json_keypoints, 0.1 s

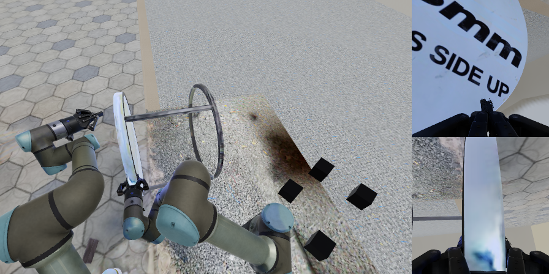R 535 155 404, 91 -22 -35, 27 95 12, 47. L 811 157 620, 35 -90 -26, 90 25 35, 1. Camera -69 118 1321, 53 -34 -77, -54 -84 0
{"right": {"points": [425.7, 181.4, 445.9, 525.9, 123.2, 400.2, 544.2, 187.2, 408.0]}, "left": {"points": [769.4, 265.0, 651.3, 820.9, 159.8, 623.2, 802.1, 154.6, 615.9]}}

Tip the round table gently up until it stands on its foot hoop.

{"right": {"points": [425.7, 181.3, 446.0, 526.3, 124.2, 400.3, 544.0, 186.1, 407.9]}, "left": {"points": [769.6, 257.1, 649.6, 820.8, 151.7, 621.6, 802.3, 146.7, 614.4]}}
